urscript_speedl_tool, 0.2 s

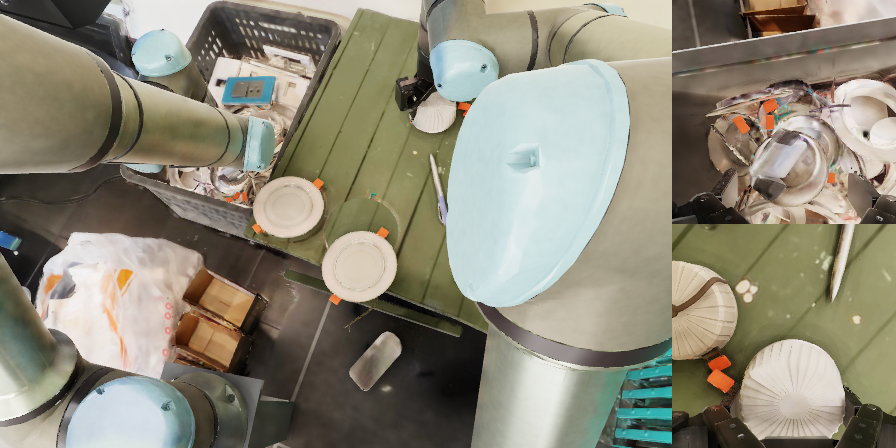R 110 745 508, 0 100 0, -95 0 -32, 77. L -302 829 469, 0 100 0, -86 0 50, 87. Camera 765, -9 93 36, 100 9 0

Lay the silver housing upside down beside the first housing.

speedl(in_tool([0.000, 0.000, 0.000, 0.00, 0.00, 0.00]), a=5) # right
rq_move(0) # right
speedl(in_tool([0.000, -0.001, 0.017, 0.00, 0.00, 0.00]), a=5) # left
rq_move(0) # left
